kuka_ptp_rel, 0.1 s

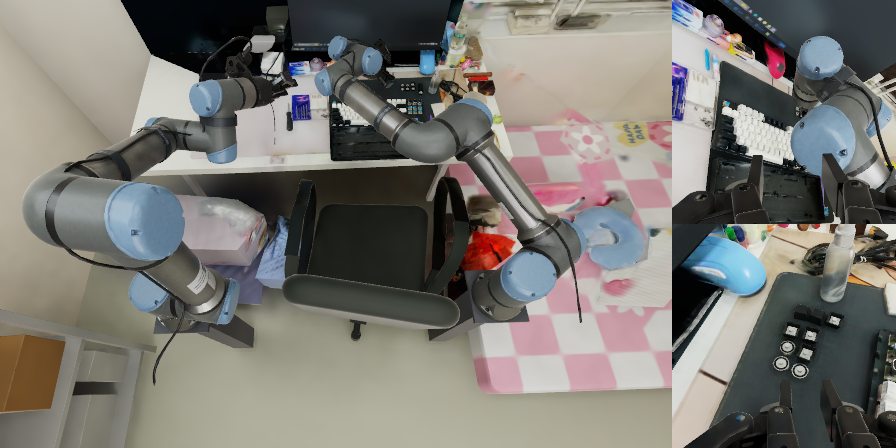R joints -53 -161 -24 -105 46 118, 843 -233 67, 21 -71 -67, -96 -29 0, 22. L joints -100 -94 -120 -3 65 -40, 558 131 324, 65 -54 -54, -1 -71 70, 42. Camera -249 6 1101, 42 0 -91, -3 -100 -1

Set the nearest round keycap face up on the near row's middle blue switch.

R: PTP_REL {A1 -0.18, A2 0.07, A3 -0.63, A4 0.75, A5 -0.06, A6 -0.23}
R: GRIP(22.3)
L: GRIP(41.5)
